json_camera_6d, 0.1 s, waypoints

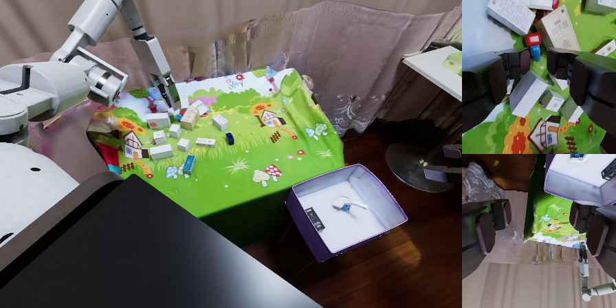R 600 21 633, -43 -5 90, -80 48 -36, 101. L -246 -206 956, 23 71 66, 65 39 -65, 38. Base. Head 34 53. Camera 710, 0 -61 -79
{"right": {"position": [0.600, 0.021, 0.633], "rotation": [0.412, 0.878, 0.245, -0.804, 0.476, -0.356], "gripper": 0.101}, "left": {"position": [-0.246, -0.206, 0.956], "rotation": [0.724, -0.583, 0.368, 0.648, 0.394, -0.651], "gripper": 0.038}, "base": [0.000, 0.000, 0.000], "head": [0.601, 0.919]}

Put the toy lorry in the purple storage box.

{"right": {"position": [0.601, 0.022, 0.633], "rotation": [0.401, 0.883, 0.245, -0.806, 0.467, -0.364], "gripper": 0.101}, "left": {"position": [-0.246, -0.181, 0.980], "rotation": [0.742, -0.584, 0.330, 0.614, 0.394, -0.684], "gripper": 0.039}, "base": [0.000, 0.000, 0.003], "head": [0.597, 0.917]}
